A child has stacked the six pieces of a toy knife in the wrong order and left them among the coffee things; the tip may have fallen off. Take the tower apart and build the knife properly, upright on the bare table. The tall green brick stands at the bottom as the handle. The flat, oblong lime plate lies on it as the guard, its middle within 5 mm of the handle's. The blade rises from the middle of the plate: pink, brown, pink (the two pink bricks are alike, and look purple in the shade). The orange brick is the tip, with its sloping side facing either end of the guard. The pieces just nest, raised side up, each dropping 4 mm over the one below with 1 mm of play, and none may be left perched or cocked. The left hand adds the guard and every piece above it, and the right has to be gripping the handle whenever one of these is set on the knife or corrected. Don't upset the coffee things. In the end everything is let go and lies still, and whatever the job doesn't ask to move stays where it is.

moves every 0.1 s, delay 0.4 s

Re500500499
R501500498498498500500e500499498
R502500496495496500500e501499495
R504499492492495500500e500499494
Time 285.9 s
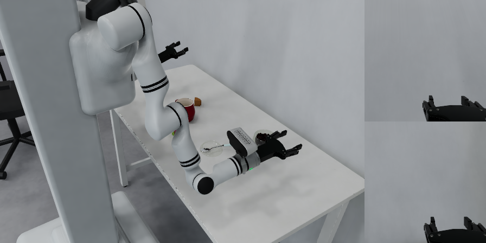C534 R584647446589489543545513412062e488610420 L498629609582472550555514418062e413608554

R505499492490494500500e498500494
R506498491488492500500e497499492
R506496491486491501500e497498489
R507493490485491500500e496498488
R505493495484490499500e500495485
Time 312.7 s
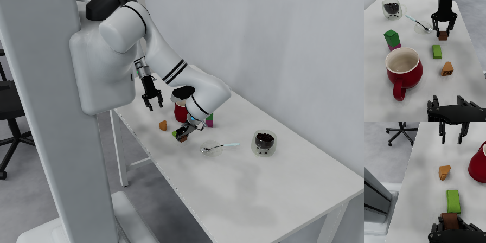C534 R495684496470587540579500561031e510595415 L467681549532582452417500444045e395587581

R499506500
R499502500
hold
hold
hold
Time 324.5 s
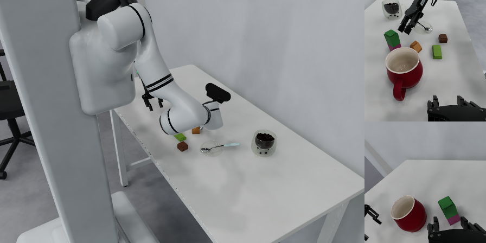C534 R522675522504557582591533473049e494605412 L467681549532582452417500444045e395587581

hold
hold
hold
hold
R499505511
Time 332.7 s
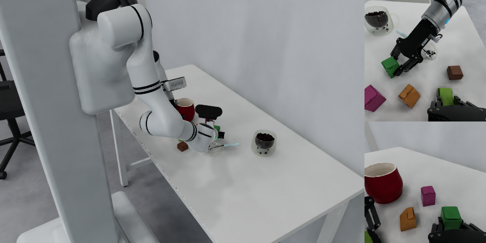C534 R531690513523556580596499473031e480612418 L494689510532582452417500444030e422598566

L499501501
L499501501
L499501501
L499501501
L499501501
L501493504501499500490
L504484506
L513475504499495499490
L519471501497490500490
L519475499497491499490
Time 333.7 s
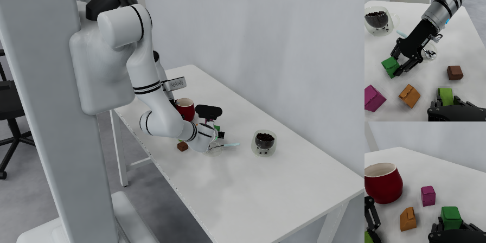C534 R531690513523556580596499473031e480612418 L494689510532582452417500444030e422598567

L517479498498492498490
L522479498496487498490
L531476498495483498490
L531482498495484498490
L526489495495488497490
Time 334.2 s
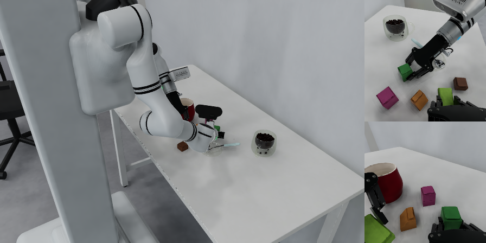C534 R531690513523556580596499473031e480612418 L499679512537581454426496433030e422594570

L525495495495488498490
L526498496495487499490
L530500496495487498490
L532502497495487498490
L527503498496490499490
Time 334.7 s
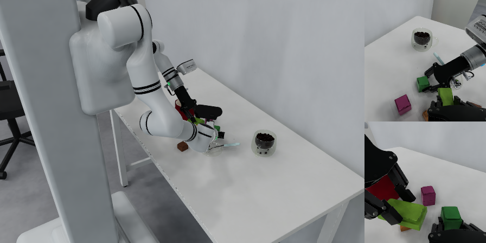C534 R531690513523556580596499473031e480612418 L512672512551577460447492416030e423596568

L523502497497493498490
L519505501498494498490
L516509502499495499490e515495494
L510504499e512494499
L506497498
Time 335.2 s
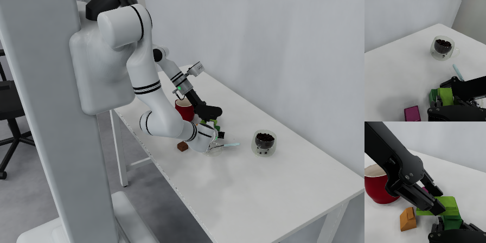C534 R531690513523556580596499473031e480612418 L526674514560574468466486407030e426600560

L503496499
L502498499
L502498498
L502497497
L501498498
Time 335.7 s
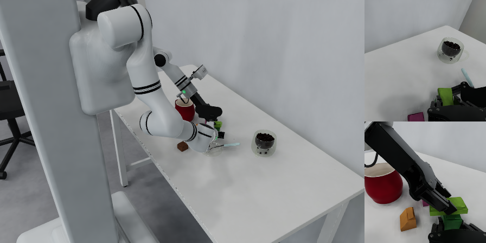C534 R531690513523556580596499473031e480612418 L530677515562573471472486405030e430599557

L501499498
hold
hold
hold
hold
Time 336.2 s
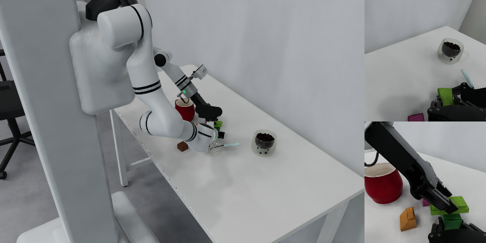C534 R531690513523556580596499473031e480612418 L531677515562573471472486405030e431599557

L501503501
L502507501499500499490
L502507498
L502504496
L500503494
L500503493
L499504495505500503490e509496496
L499504497510500506490e513495493
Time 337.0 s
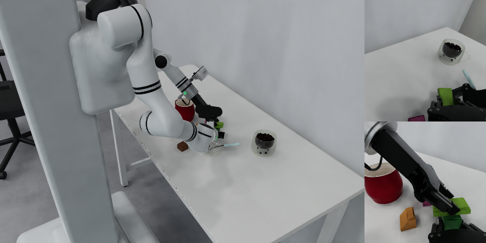C534 R531690513523556580596499473031e480612418 L532678515563571470472485405030e432599556

L498505498514503506490
L498506498512501506490
L497505500507501504490
L496505502503501502490e507493503
L497503502e506492507
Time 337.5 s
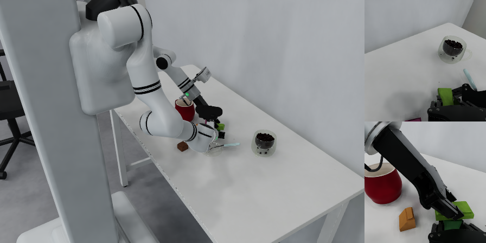C534 R531690513523556580596499472031e480612418 L533679513561575475473489404030e435598554

L498501502
L498501502
L498502502
L498502502
L498502501
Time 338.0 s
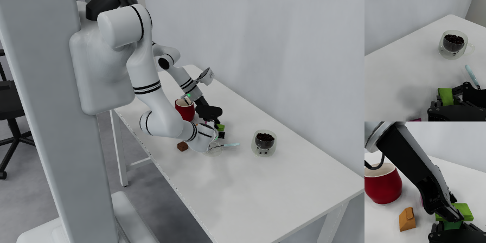C534 R531690513523556580596499473031e480612418 L533680512557580482472498404030e440596552

L499501501
L499501502
L499502501
L499502501
L499501501500500500514
L499501501500500500512
L499501501500500500509
R503500499
R503500499
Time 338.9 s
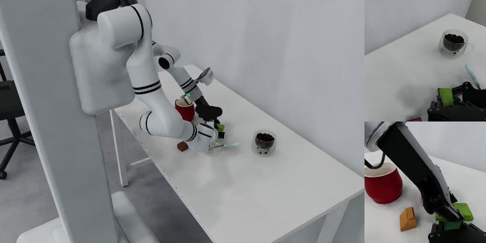C534 R531690513523556580596499473031e480612418 L533680513557581482472498404031e440595552

R502500499
L498494504
L494489507
L491488512501499500500
L489489513
L485489518501497500508
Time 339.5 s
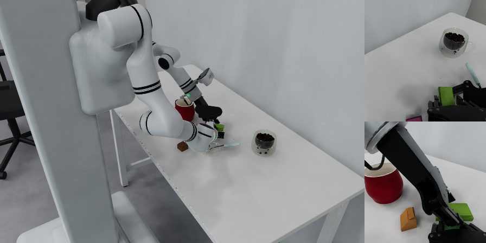C534 R531690513523556580596499473031e480612418 L532680513556581482472498404041e439595553

L481490523501496500508e484495524
L481498531501490501505e482500517
L483505536502486502500
L486509530502488502500
L490507522501492501500
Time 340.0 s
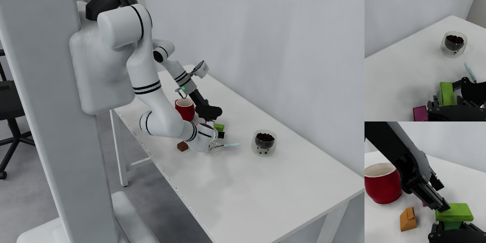C534 R531690513523556580596499473031e480612418 L527674517557581483474498404044e435595559

L496503511501496500500
L499501504
hold
hold
hold
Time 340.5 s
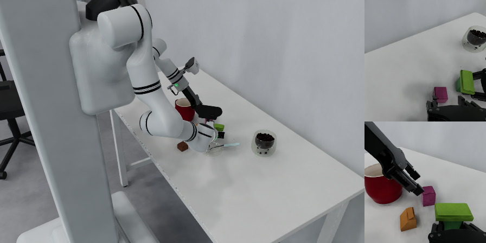C534 R531690513523556580596499473031e480612418 L520676531557582495491500400049e426597564

hold
hold
hold
hold
hold
L506507497499499500500
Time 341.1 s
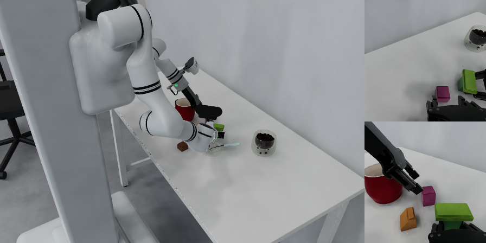C534 R531690513523556580596499473031e480612418 L519676532557582496492501400049e426598563

L512514494
L515517494
L516516496
L511512500
L508507501
L505503500e508495500
L502500499e506495502
L502498500501500499469
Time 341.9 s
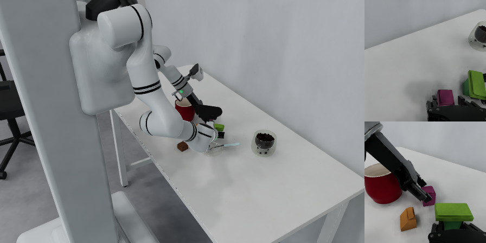C534 R531690513523556580596499473031e480612418 L524683532557582496494500400049e430599559

L501499502501500500469
L500500500500500500480
L500500500500500500488
L500501501501500500488
L500501501500500500488
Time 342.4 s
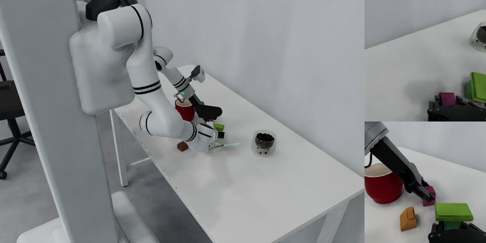C534 R531690513523556580596499473031e480612418 L526685532557582496494500400035e433598558

hold
hold
hold
hold
L499497502
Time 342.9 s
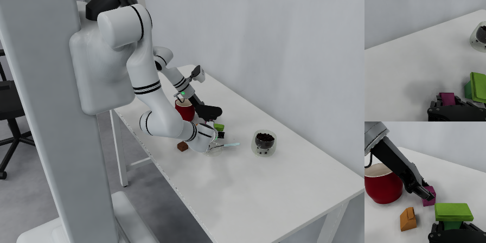C534 R531690513523556580596499473031e480612418 L526685532557582496494500400031e433597558

L499493503
L501485501
L503480499
L505479494499503497490
L505481491498505496490
L506483485495507495490e501490513
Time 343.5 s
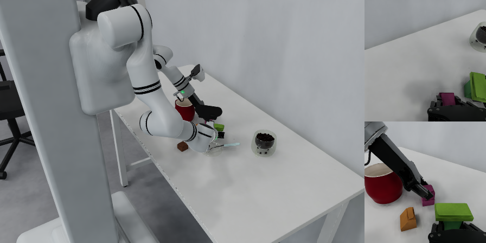C534 R531690513523556580596499473031e480612418 L526683532557582496494500400031e433597559

L507484480493508494490e502489512
L509487479494508494490
L508492478494508495490
L508496477494507497490
L509497478494507497490
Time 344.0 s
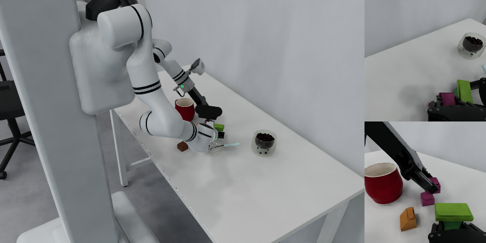C534 R531690513523556580596499473031e480612418 L527675527560579488486495401031e433594564

L507501485495505497490
L505505494497502498490
L503504498
L502499495
L502497496
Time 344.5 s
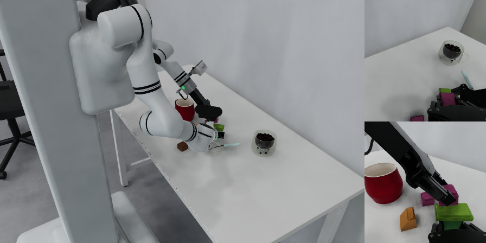C534 R531690513523556580596499473031e480612418 L530673516562573472472487405031e436590565

L501498497
L501498497
L501498498
L501498498
hold
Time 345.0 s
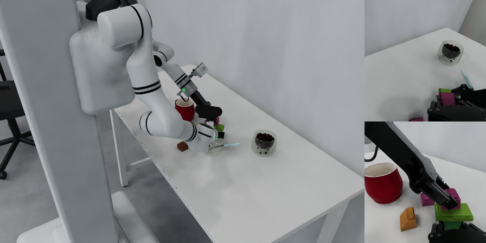C534 R531690513523556580596499473031e480612418 L531675516563572471472486405031e438589564

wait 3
L500503499
L500507499
L500507497
L501503495
L502501494
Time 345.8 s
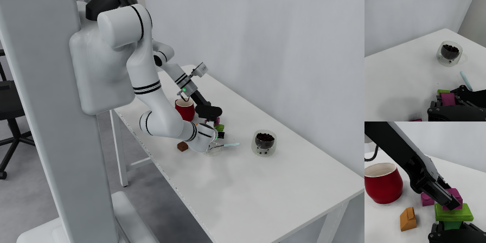C534 R531690513523556580596499473031e480612418 L531675515563572470471486405031e438589564

L502501495
L501502496506500503490
L500503497511500505490
L499504497512501506490
L499505497511501506490
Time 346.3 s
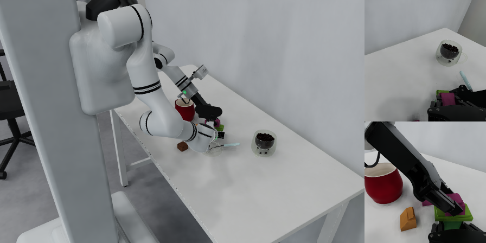C534 R531690513523556580596499473031e480612418 L532676513563571470471486405031e439590561

L498504500507500504490
L497504501
L498502502e504494502
L499501501e505492503
hold
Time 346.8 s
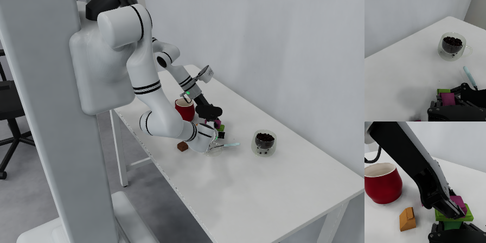C534 R531690513523556580596499473031e480612418 L533677513557580482472499404031e443590556

L499501501
L499501501
L499501501
hold
hold
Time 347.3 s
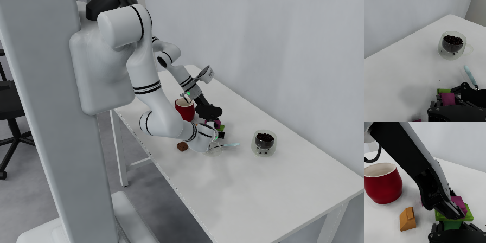C534 R531690513523556580596499473031e480612418 L532677512557581483472500404031e445588556

hold
L499501501500500500514
L499501501500500500511
L500500501500500500508
R502500500
R502500500
hold
L495498504
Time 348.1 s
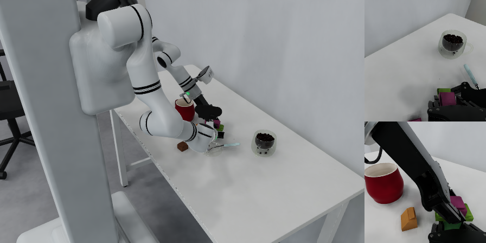C534 R530690513522556580596500473031e480612418 L532678513556581483472500404041e445588556

L489496507
L484498511
L483499510
L481499508501500500508
L478499507501500500508
L474501499501505501505
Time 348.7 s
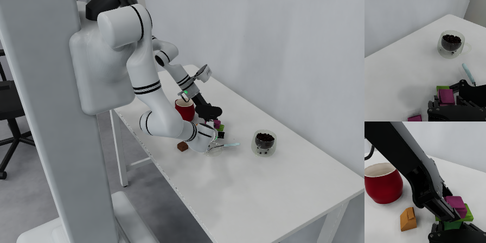C534 R531690513523556580596499473031e480612418 L530677513557581483471500404041e443588558

L472503491501510501500
L475502487500512501500
L477502487500513501500
L475503484500517501500
L472503480500520500500
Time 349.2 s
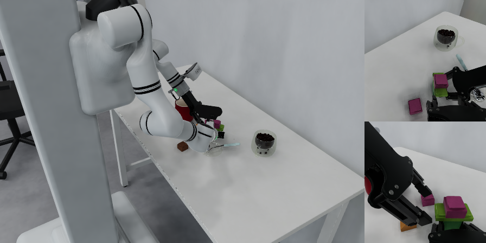C534 R531690513523556580596499473031e480612418 L519676514556581481466501406049e436589566

L468505476500523500500e507485506
L464507472500525501500
L470507476499517501500
L480505483499511500500
L488504491500506500500
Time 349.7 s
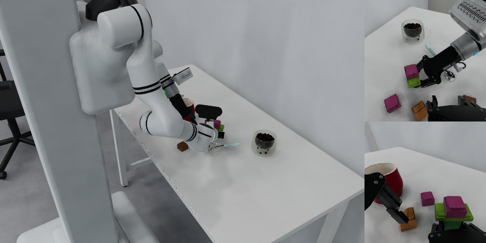C534 R531690513523556580596499473031e480612418 L504678505546582465438501421049e436584571

L497501496e495506500
Le494506501
L497502499
L498501499
L498501499
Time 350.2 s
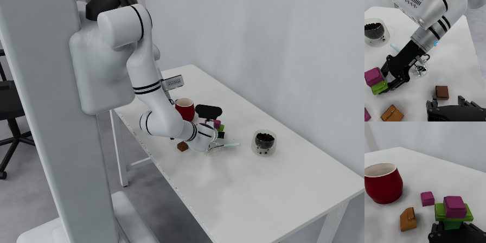C534 R531690513523556580596499473031e480612418 L493681496536582455421501439049e440580570

hold
hold
hold
hold
L503506494
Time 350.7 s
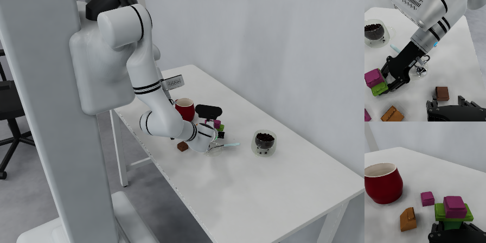C534 R531690513523556580596499473031e480612418 L493681496536582455421501438049e439581570

L506512488499500501500
L506513487
L507511490e502511487
L506510493e498513490
L504511494
L504510497
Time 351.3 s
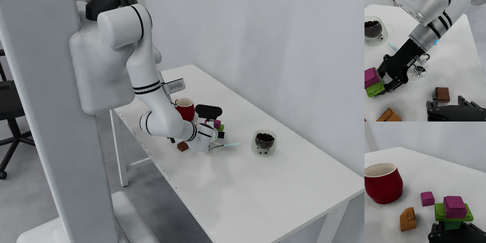C534 R531690513523556580596499473031e480612418 L493684494535582455422500438049e440583568

L505507498500500499500
L505503499e495508498
L502501499e493507500
L498501501500498501469
L499501501501499500469
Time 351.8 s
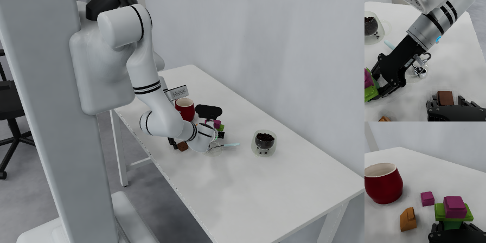C534 R531690513523556580596499473031e480612418 L497689491535582455421499438049e442586562

L500501500500500500480e503498499
L499501501500500501488e505495499
L500501502501500500488
L500501503501500500488
L499501502
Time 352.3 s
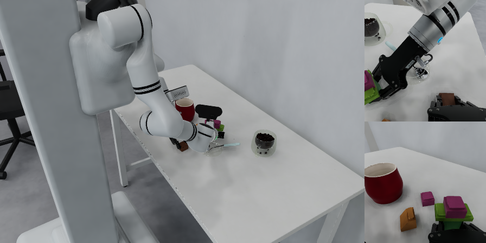C534 R531690513523556580596499473031e480612418 L497689491536582455422500438031e440589562

hold
hold
hold
L501490504
L502480507501500500490
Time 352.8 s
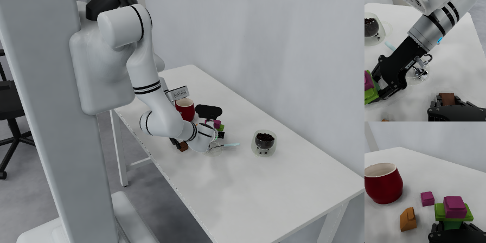C534 R531690513523556580596499473031e480612418 L497689490536582455422500438031e441588561

L506465504500497499490e480503518
L503458501498494499490e475507517
L500466500497493499490
L501475501499495499490
L507473502497492499490
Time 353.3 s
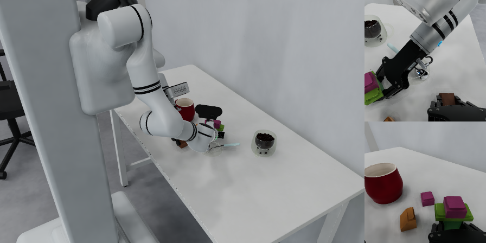C534 R531690513523556580596499473031e480612418 L498684492536582456422500437031e440587565

L513468504496489498490
L528475515495485498490
L540482523493481498490
L547493529493479498490
L547499527493480497490
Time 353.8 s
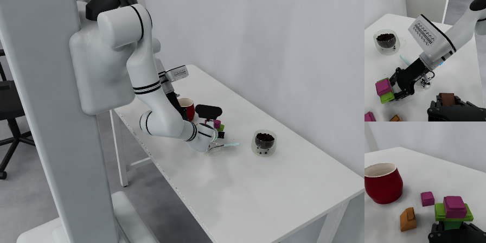C534 R531690513523556580596499473031e480612418 L499668493542580458432497427031e432589570

L539503521494484497490
L531504516495489498490
L525506511496492498490
L523505510497494498490e506504490
L518507507498496498490
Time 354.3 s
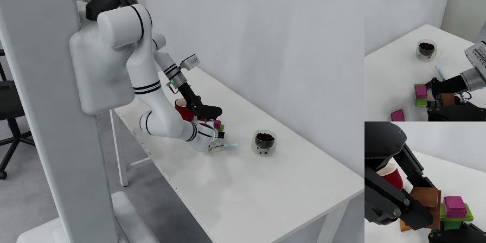C534 R531690513523556580596499473031e480612418 L519664507557575467459491409031e429592568

L517509508498496498490
L511504502
L505498497
L503495494
L503496496
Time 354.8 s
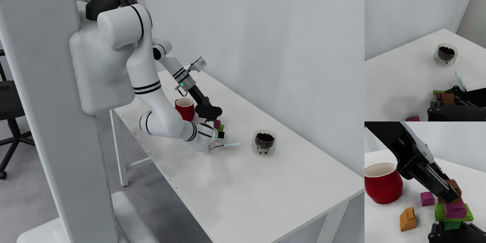C534 R531690513523556580596499473031e480612418 L529669515562573472471488405031e431595564

L503496497
L503496497
L502497497
L502498498
L501499499
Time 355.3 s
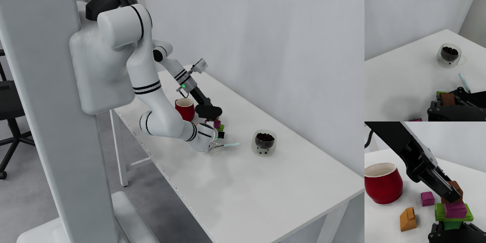C534 R531690513523556580596499473031e480612418 L531670515563573472472488405031e432595563

hold
hold
hold
L500503500
L499506501499501499490
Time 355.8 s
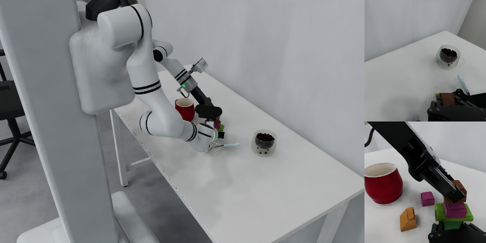C534 R531690513523556580596499473031e480612418 L531670514563572472472487405031e432595562

L499506498
L501504498
L502502495
L502500494
L501501496505500503490
L501503496510500506490
L500504496512501506490e521491489
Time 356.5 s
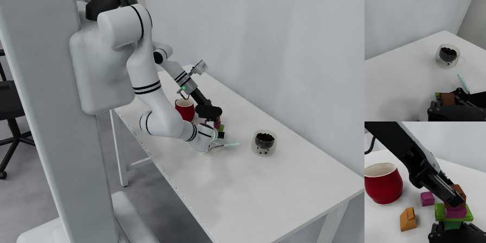C534 R531690513523556580596499473031e480612418 L531671514564571470471487405031e432595562

L499504496511501506490e522488490
L498503499507502503490
L497503501502501501490
L498502501
L499500500
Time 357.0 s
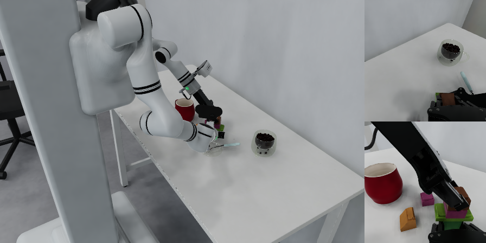C534 R531690513523556580596499473031e480612418 L532672513559578480473496404031e437594558

L499500500e505493503
Le505494503
hold
hold
hold
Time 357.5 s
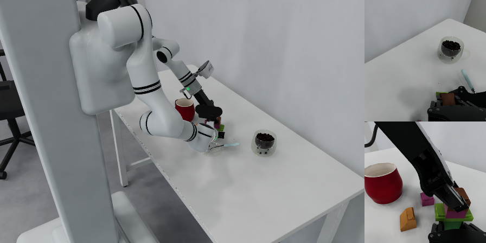C534 R531690513523556580596499473031e480612418 L532672513558580483472499404031e440593557

L499501500501500501515
L499501500501500500515
L499501500500500500512
hold
hold
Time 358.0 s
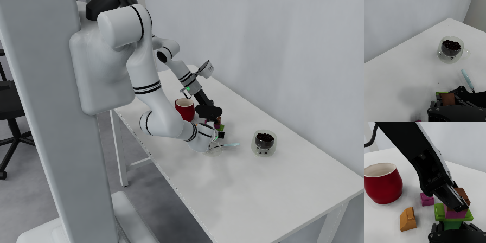C534 R531690513523556580596499473031e480612418 L532672513557580483472499404032e441591557

hold
hold
L494499506
L488498510
L484500515501499501500
